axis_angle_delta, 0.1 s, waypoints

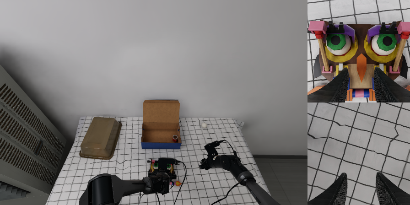R 249 -240 122, 35 15 -93, 39 -92 0, 34. L 202 3 79, 46 -4 -89, -5 -100 2, 30. Camera -67 48 936, 69 1 -73, 1 -100 0

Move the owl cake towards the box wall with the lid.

right rotation: -0.37 -0.56 -0.74 0.3
left position: 0.0 0.0 -0.3; rotation: 0.74 -0.53 -0.42 0.8; gripper: 2.9
